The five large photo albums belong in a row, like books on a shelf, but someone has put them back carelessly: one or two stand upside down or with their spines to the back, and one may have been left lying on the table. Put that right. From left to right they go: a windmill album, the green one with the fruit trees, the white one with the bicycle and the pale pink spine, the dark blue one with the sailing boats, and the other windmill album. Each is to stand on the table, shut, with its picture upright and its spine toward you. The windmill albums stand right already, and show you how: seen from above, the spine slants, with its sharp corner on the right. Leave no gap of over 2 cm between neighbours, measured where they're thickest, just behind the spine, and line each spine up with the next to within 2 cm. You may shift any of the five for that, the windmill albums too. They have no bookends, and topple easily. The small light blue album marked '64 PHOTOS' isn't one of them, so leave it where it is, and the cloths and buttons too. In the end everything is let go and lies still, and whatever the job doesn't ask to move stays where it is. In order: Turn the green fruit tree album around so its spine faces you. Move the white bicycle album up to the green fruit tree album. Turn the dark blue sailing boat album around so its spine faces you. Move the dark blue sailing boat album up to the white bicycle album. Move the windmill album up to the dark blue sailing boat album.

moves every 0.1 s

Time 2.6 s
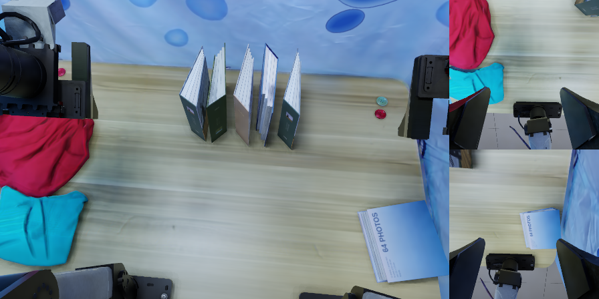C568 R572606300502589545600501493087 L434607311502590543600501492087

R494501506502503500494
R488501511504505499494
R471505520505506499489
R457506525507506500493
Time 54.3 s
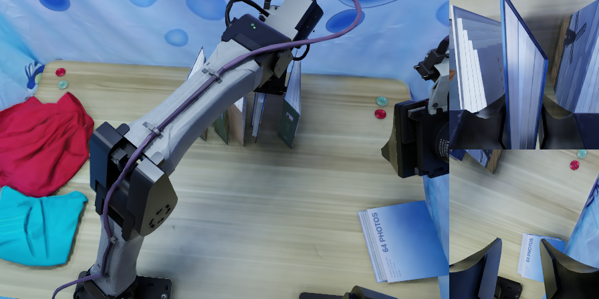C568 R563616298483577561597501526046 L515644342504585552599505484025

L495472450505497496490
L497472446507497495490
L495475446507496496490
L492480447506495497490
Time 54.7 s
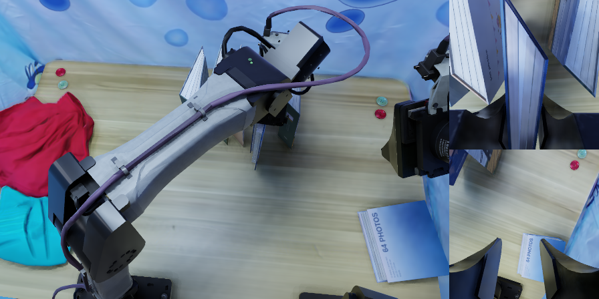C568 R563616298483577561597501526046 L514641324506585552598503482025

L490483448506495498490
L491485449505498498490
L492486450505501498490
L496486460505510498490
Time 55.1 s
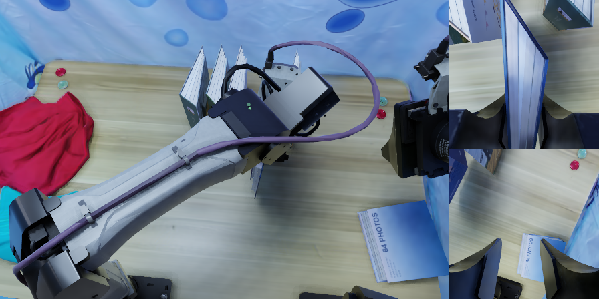C568 R563616298483577561597501526046 L514640307509585552598503478025

L498488468505518498490
L502490480505527498490
L506492485505535497490
L509493486504539497490
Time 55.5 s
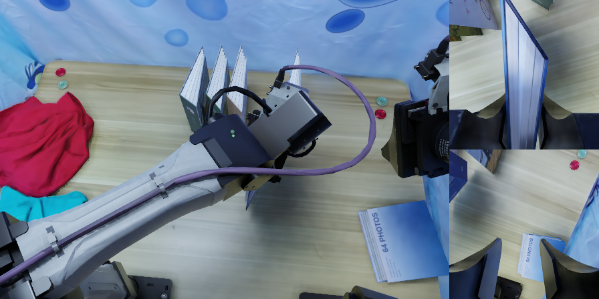C568 R563616298483577561597501526046 L513640301521585549589504455025

L509493486503541497490
L509492487503541496490
L507492488503541496490
L506493487502541496490
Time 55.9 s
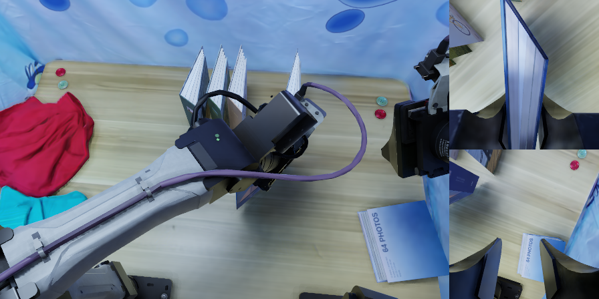C568 R563616298483577561597501526046 L515641298537585537567503425025

L507493485502542495490
L507494483502542495490
L507494482501542495490
L507494481501542495490
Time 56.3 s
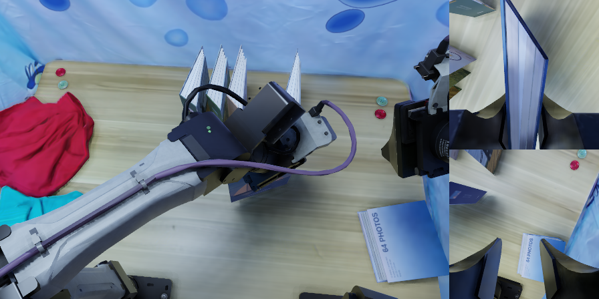C568 R563616298483577561597501526046 L516642296549585521534503406025

L505496481500542496490
L504497481499539497490
L504498482497537498490
L504496486497527498490
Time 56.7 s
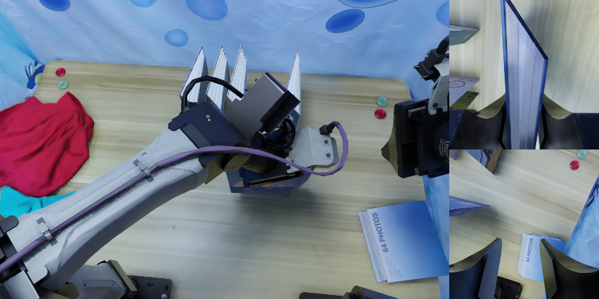C568 R563616298483577561597501526046 L518642295554584504501504400025

L504495488497519498490
L501494488496512498490
L500494488496508499490
L499495488495505499490
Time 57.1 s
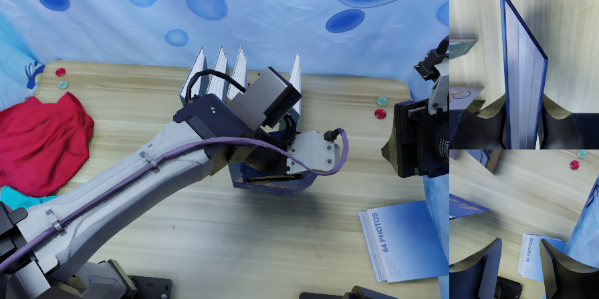C568 R563616298483577561597501526046 L519642295555584499490505401025

L499495488495503499490
L499496488495503499490
L499496489495503499490
L499496490496502499490
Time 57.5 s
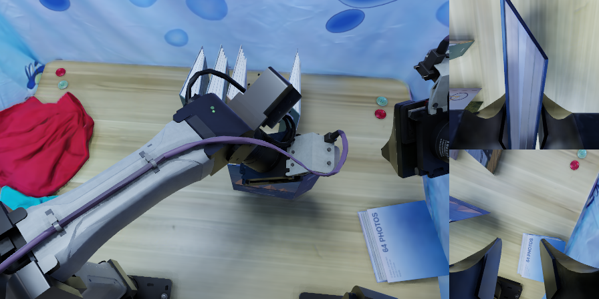C568 R563616298483577561597501526046 L519642293555583496488503401025

L499496493497501499490
L499497496
L499497498
L500497500
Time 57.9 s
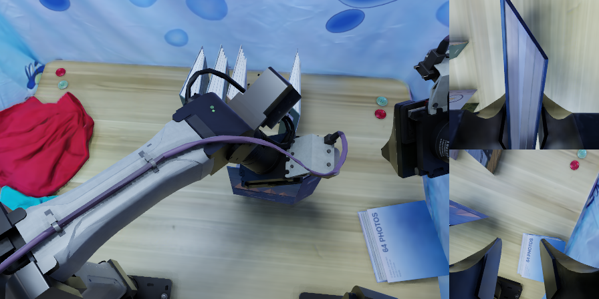C568 R563616298483577561597501526046 L518642292555583493487500401025

L500498501
L500498501
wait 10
L500501500
L500503500
L500505500501499500490
L500508500
L500512500501499501490
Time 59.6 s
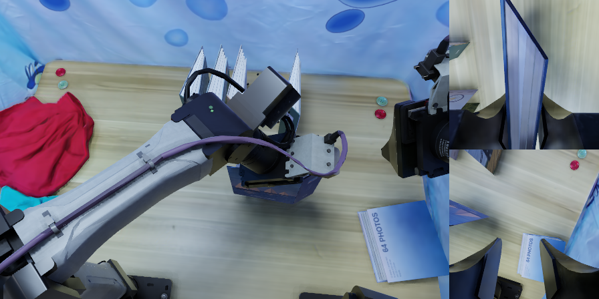C568 R563616298483577561597501526046 L518641292556583493487501401024

L499515500
L499517500500498503490
L499517500501498503490
L499517500501498503490
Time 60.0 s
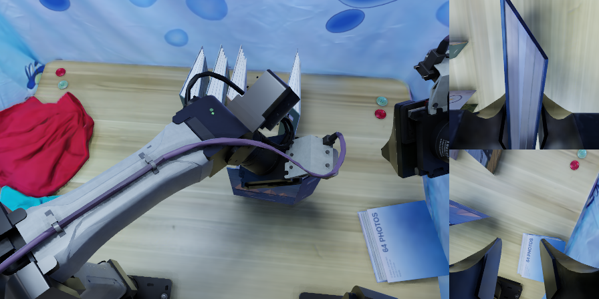C568 R563616298483577561597501526046 L518643292555583493488500401024

L498519501501498503490
L498519501501498503490
L499519501501498503490
L499519501502498503490
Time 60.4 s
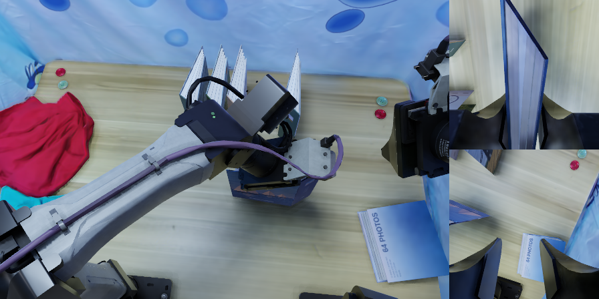C568 R563616298483577561597501526046 L518646292555583494489500401024

L499520501502497503490
L498520501502498504490
L499518501501498503490
L500515500502499503490
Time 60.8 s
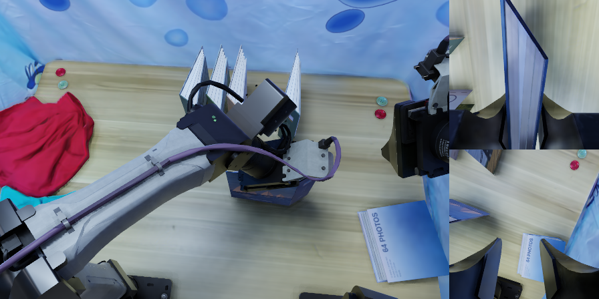C568 R563616298483577561597501526046 L518648292554584495491500400024

L500514500501499503490
L499514499501499503490
L499513499501499503490
L499513499501499503522
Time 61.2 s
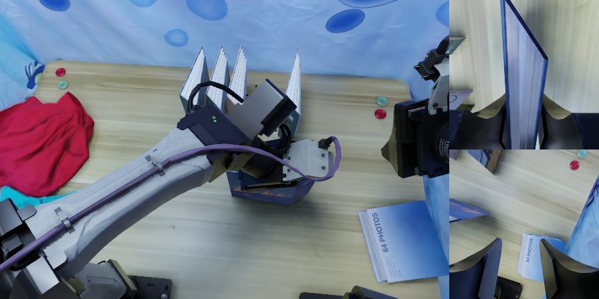C568 R563616298483577561597501526046 L518648292554584496491501400025

L499513498501499503522
L499511498500500503519
L497510499500500503500
L496508499499499503500
